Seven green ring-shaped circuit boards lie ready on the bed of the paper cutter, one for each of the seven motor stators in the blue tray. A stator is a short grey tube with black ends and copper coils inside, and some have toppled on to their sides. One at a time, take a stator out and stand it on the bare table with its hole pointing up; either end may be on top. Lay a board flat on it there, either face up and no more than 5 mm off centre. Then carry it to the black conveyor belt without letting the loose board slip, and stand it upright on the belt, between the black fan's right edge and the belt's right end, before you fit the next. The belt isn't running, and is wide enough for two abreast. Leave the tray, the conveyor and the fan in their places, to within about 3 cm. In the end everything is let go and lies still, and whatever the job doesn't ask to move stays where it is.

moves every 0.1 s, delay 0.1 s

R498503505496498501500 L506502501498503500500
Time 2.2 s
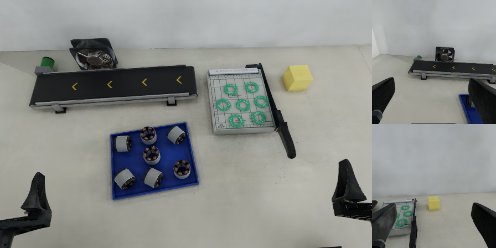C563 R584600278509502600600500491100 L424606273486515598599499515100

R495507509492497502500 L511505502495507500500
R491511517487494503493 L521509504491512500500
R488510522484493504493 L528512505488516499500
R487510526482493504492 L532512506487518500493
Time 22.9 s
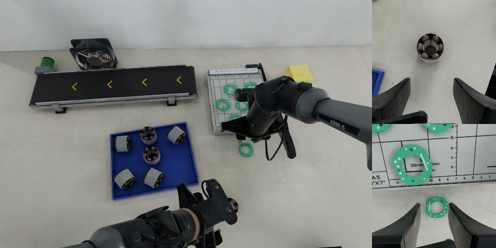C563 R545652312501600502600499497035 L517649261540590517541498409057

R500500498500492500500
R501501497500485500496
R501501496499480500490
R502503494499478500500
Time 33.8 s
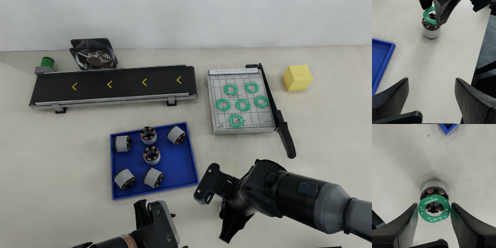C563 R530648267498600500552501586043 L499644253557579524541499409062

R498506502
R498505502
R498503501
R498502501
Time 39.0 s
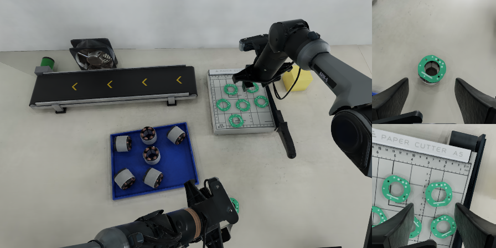C563 R554645354497599516597499523053 L524648264556579525540500409062

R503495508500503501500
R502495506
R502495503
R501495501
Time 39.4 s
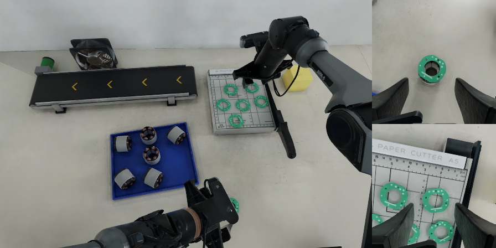C563 R554645356497599516598499521053 L524648264556579525540500409062

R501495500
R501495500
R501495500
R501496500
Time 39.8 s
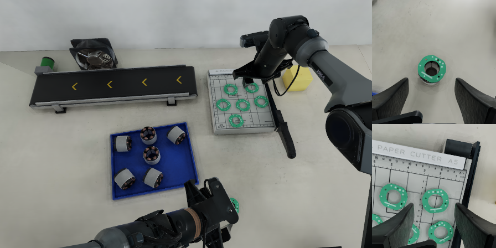C563 R555645356497599516598499521053 L524648264556579525540500409062

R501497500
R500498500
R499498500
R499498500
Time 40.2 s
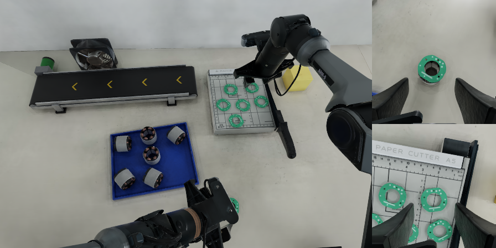C563 R555645356497599516598500520053 L524648264556579525540500409062

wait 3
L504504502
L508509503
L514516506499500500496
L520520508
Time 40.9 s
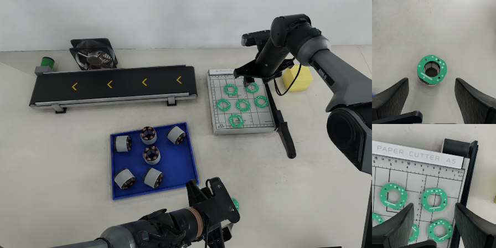C563 R555644356497599516598500520053 L525651265555580524541500409061

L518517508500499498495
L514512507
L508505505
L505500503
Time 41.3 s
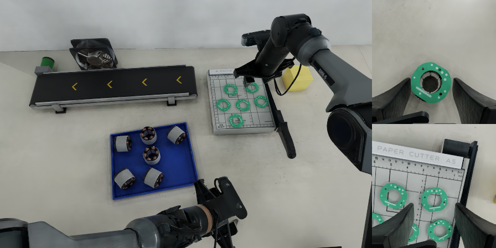C563 R555644356497599516598500520053 L530657267554580524541499409056

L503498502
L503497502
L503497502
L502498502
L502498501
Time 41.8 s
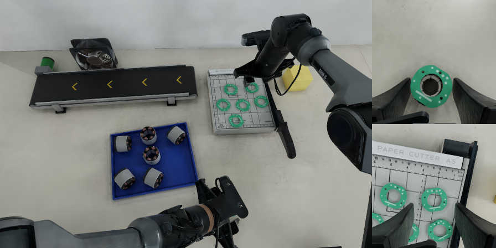C563 R555644356497599516598500520053 L531657267555580524541499409056

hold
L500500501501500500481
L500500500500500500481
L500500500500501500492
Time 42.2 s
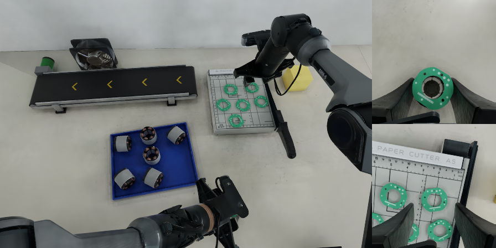C563 R555644356497599516598500520053 L531657267556579525541499409045

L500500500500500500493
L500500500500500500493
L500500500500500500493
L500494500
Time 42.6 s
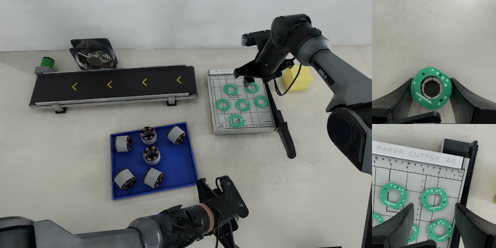C563 R555644356497599516598500520053 L531657267556579524541499409045

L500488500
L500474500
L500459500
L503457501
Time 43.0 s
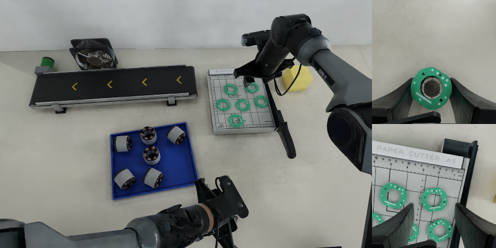C563 R555644356497599516598500520053 L530654267554581523541499409045

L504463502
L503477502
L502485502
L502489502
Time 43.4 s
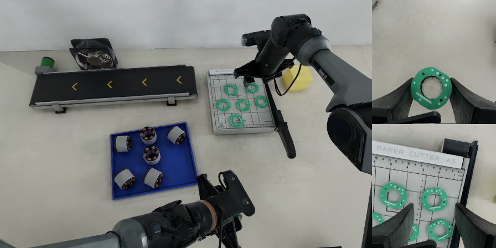C563 R555644356497599516598500520053 L530646267554581523540499408045

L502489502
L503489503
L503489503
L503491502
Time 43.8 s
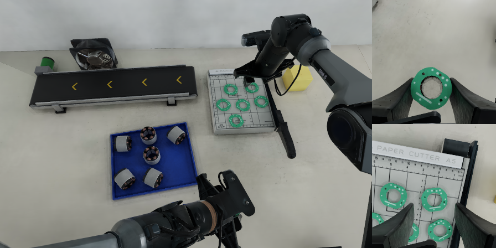C563 R555644356497599516598500520053 L531645267555580523540499409045

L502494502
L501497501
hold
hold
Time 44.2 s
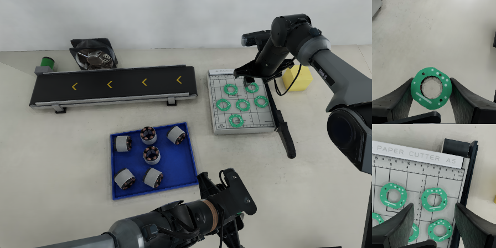C563 R555644356497599516598500520053 L531644267556580524541499409045

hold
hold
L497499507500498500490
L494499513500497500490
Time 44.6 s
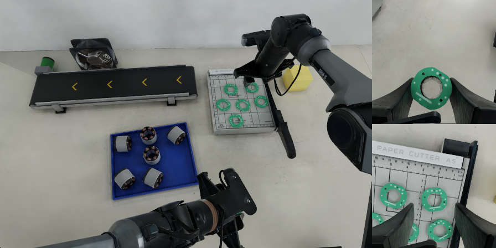C563 R555644356497599516598500520053 L531644267555580524541499409045

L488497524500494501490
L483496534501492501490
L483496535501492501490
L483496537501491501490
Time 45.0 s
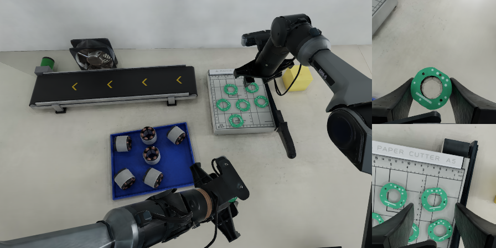C563 R555644356497599516598500520053 L526642276553580529548500412045

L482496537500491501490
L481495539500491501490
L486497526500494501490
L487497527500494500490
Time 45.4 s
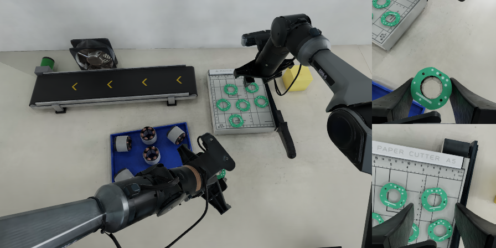C563 R555644356497599516598500520053 L521641287549580534556501417045

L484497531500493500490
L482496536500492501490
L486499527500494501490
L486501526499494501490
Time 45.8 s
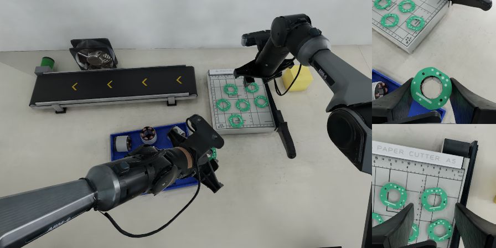C563 R555644356497599516598500520053 L515638299546579539564501423045

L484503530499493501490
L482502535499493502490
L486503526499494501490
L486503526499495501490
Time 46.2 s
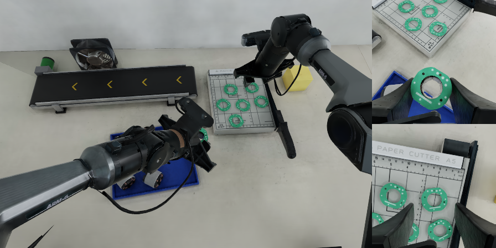C563 R555644356497599516598500520053 L511637307543579542569501427045

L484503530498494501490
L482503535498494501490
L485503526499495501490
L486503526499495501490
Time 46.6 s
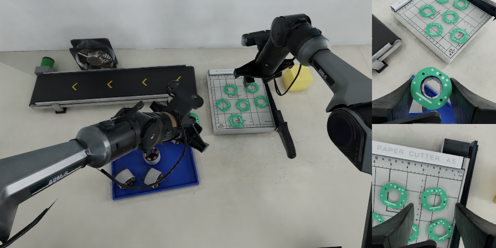C563 R555644356497599516598500520053 L505636319540580546574501433045

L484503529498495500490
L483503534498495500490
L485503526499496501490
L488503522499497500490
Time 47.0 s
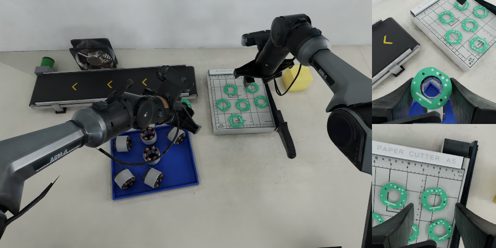C563 R555644356497599516598500520053 L500635329538579548578501437045

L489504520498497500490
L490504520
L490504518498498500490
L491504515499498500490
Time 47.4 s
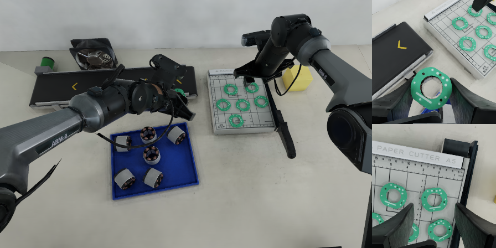C563 R555644356497599516598500520053 L497634334537579548579500439045

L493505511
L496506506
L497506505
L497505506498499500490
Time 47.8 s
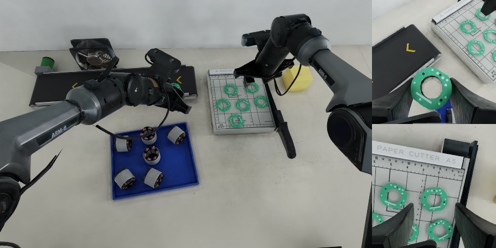C563 R555644356497599516598500520053 L495634338536579549580500441045

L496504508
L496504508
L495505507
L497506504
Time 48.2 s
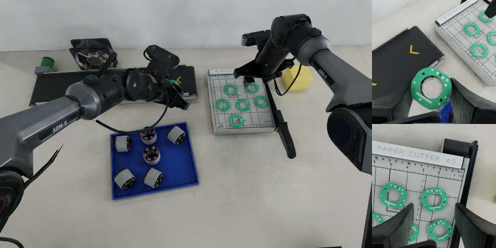C563 R555644356497599516598500520053 L494634341536579549581499441045

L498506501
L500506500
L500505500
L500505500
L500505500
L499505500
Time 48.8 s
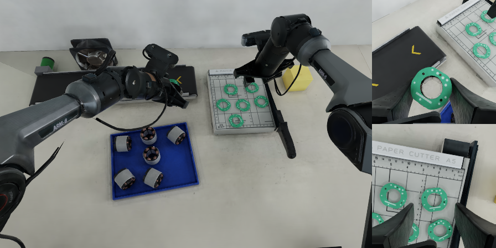C563 R555644356497599516598500520053 L494634341536580548581499441045

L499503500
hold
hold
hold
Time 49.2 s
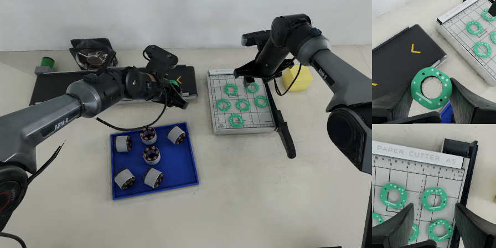C563 R555644356497599516598500520053 L494635341536580548581499441045

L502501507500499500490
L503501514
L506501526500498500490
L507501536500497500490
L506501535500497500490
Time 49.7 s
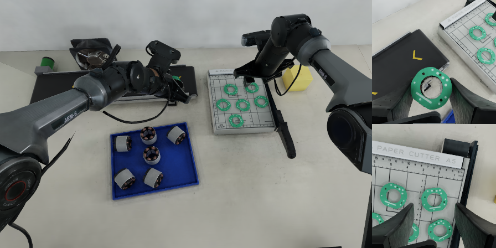C563 R555644356497599516598500520053 L495636347536580548581498442045

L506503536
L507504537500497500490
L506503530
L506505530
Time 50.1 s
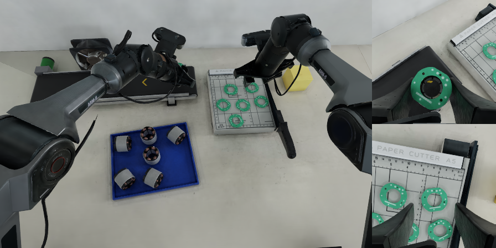C563 R555644356497599516598500520053 L498637360535580549583498444045

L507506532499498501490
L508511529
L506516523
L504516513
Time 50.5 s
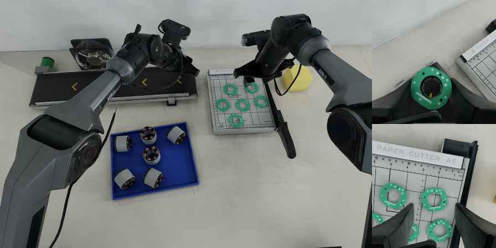C563 R555644356497599516598500520053 L501641370534580549583499445045

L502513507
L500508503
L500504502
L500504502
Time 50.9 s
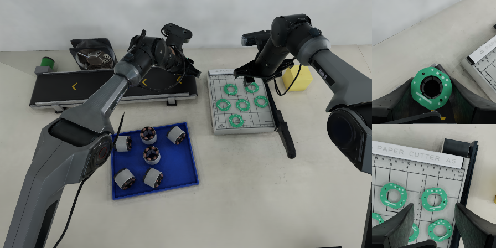C563 R555644356497599516598500520053 L501646372534581548583498445045

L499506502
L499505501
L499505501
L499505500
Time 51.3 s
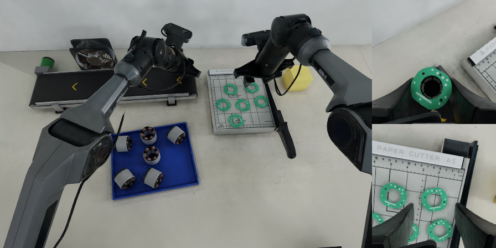C563 R555644356497599516598500520053 L502646373534580549584498445045

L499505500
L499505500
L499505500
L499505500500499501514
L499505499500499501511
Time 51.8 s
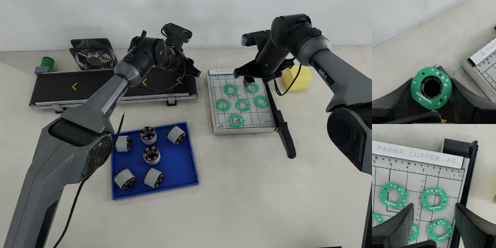C563 R555644356497599516598500520053 L502646373534580550584499445048

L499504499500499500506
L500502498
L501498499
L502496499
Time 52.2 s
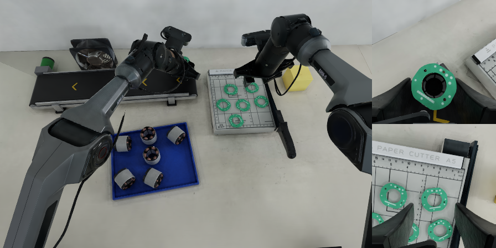C563 R555644356497599516598500520053 L501648373533580550584499446055

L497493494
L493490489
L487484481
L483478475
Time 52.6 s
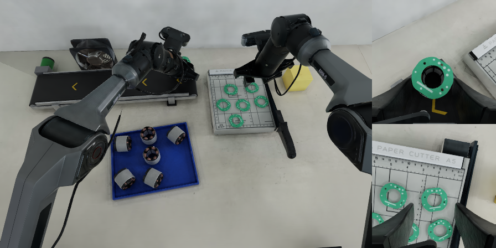C563 R555644356497599516598500520053 L499647370532581549585499447055

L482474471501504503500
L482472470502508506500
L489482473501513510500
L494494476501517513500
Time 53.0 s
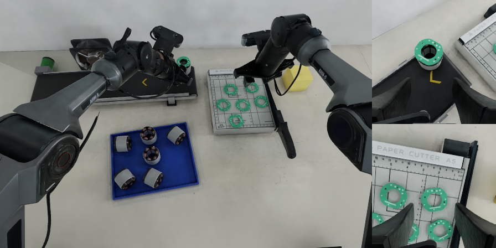C563 R555644356497599516598500520053 L494636359532581548581503441055

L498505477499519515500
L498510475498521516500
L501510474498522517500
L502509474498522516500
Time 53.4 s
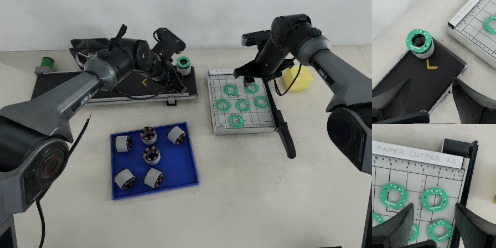C563 R555644356497599516598500520053 L493637353529586541566513426055

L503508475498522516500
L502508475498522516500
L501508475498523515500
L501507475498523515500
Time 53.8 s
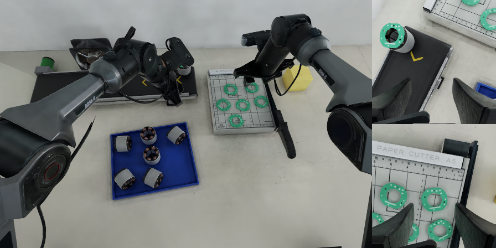C563 R555644356497599516598500520053 L494639347524591535547520414055

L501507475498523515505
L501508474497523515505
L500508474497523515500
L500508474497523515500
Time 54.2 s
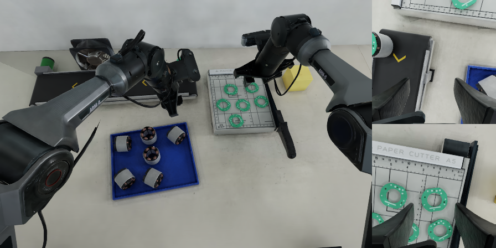C563 R555644356497599516598500520053 L494640340517595527519524405059

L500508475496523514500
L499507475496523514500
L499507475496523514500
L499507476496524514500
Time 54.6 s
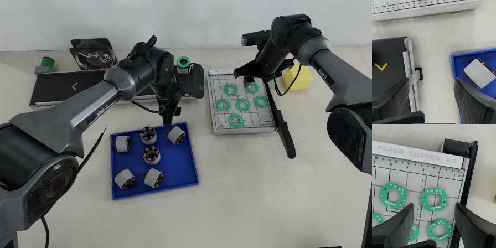C563 R555644356497599516598500520053 L495641334511597522496522403059

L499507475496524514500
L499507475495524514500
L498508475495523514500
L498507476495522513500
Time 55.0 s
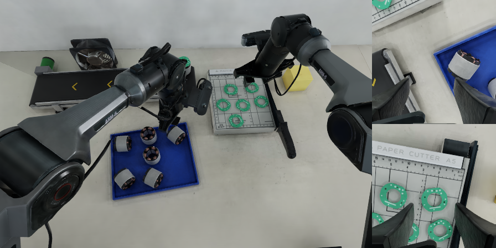C563 R555644356497599516598500520053 L496642328504598517469517406059

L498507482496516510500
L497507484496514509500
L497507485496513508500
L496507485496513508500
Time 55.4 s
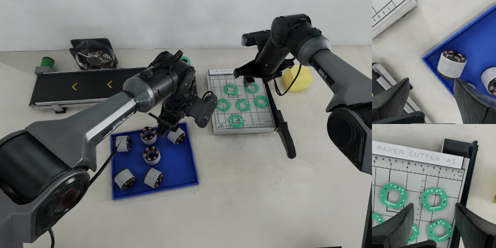C563 R555644356497599516598500520053 L496643324498599515452512413059

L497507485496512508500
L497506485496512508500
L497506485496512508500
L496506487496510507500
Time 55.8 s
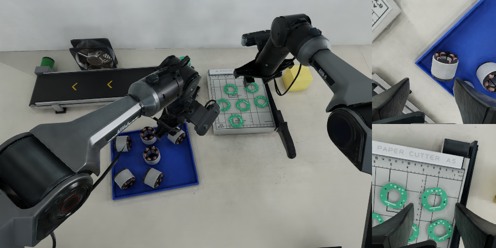C563 R555644356497599516598500520053 L497644320494599513440507420059

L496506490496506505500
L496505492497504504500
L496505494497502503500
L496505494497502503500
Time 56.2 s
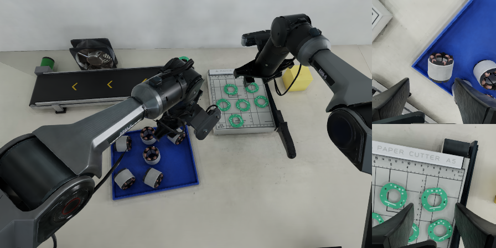C563 R555644356497599516598500520053 L497644319492599512437505422059

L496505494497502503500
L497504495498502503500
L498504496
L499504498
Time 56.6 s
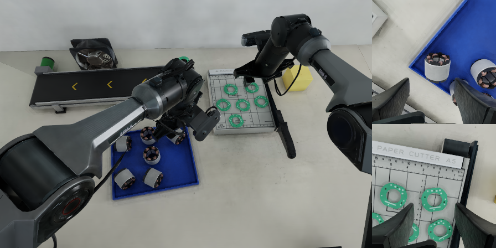C563 R555644356497599516598500520053 L496644318491599511436502423059

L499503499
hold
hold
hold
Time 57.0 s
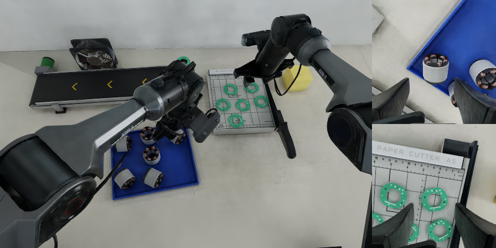C563 R555644356497599516598500520053 L496645318490599510435502424059

hold
L498501499
L496502498
L497503498
L500502501
L501502504504499501500
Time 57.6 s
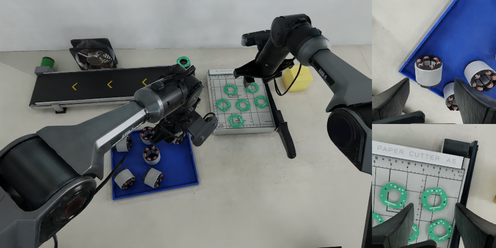C563 R555644356497599516598500520053 L494647316488599508435498424059

L502502506506498504500
R500507503 L502507505509498510500
R500513505499500500500 L502511504511498512500
R500515505 L502508505510498510500
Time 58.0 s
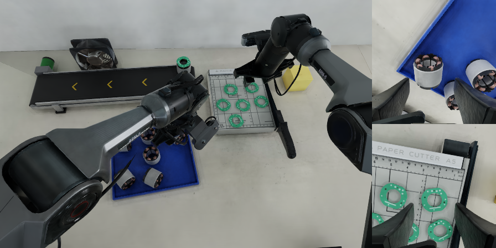C563 R555645357497599516598500520053 L494650316478596515435497424059

R500515505498500500500 L501507505509499509500
R500513504 L500507505509499507500
R500511504498500500500 L500507505509499507500
R500509502 L501505504507499505500
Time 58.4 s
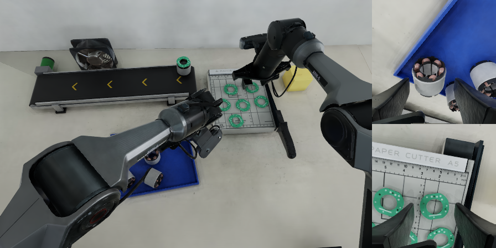C563 R555649358497599515598500520053 L493653317469592522435496424059

R500508501497501500500 L501506503505499502500
R500508499496501500500 L500507502
R501508498496500500500 L501508502
R501508497496500500500 L502507502
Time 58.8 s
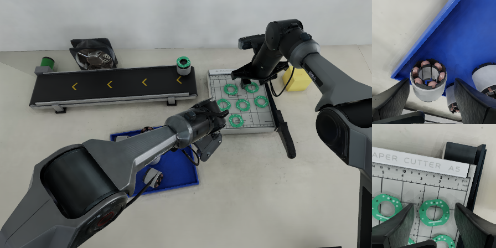C563 R554650359497599515598500520053 L493655317464590526435496424059

R501506497 L503504502
R501504498 L503501502
R501503498 L503500503
R501503498 L503500503
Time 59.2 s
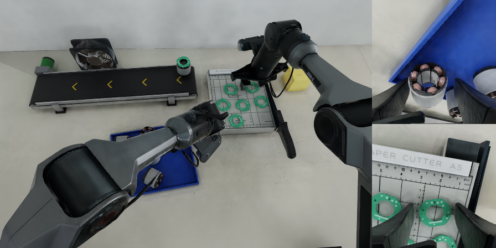C563 R554651359497599513598500520053 L493656317464590526435496424059

R501504498 L503500502
R501503499 L502500502
R501503499 L502500502
R501503499
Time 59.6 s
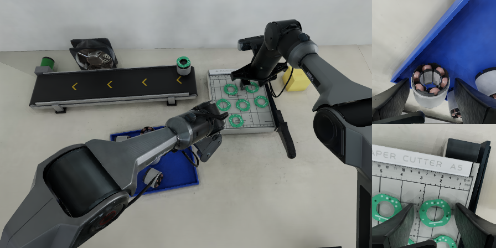C563 R554651359497599512598500520053 L493656318465590527436498424059

R501502499
R501502499
R501502499
R501502499
R501502499
R501502499
R501502499
R501502499
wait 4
R501501499500500500482 L500499500500500500477
R501501499500500500482 L500499500500500500477
